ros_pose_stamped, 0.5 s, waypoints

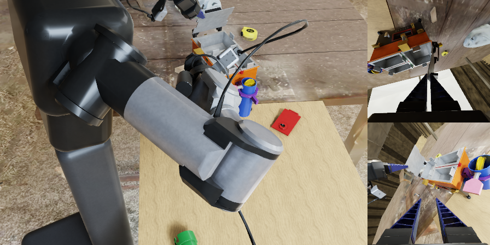R 323 -2 245, 49 79 -38, 39 -58 -71, 40. L 415 165 305, 57 12 -81, 19 94 28, 9. Camera -108 -718 895, 32 61 -73, 89 -46 0
right_pose: {position: {x: 0.3232, y: -0.0019, z: 0.2453}, orientation: {x: -0.828, y: -0.056, z: -0.324, w: 0.453}}
right_gripper: {position: 0.0396}
left_pose: {position: {x: 0.4151, y: 0.1646, z: 0.3055}, orientation: {x: 0.134, y: 0.942, z: 0.106, w: 0.290}}
left_gripper: {position: 0.0093}

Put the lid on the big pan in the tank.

right_pose: {position: {x: 0.2885, y: -0.0729, z: 0.2260}, orientation: {x: -0.814, y: -0.158, z: -0.353, w: 0.434}}
right_gripper: {position: 0.0594}
left_pose: {position: {x: 0.4106, y: 0.1472, z: 0.2918}, orientation: {x: 0.223, y: 0.900, z: 0.138, w: 0.349}}
left_gripper: {position: 0.0148}
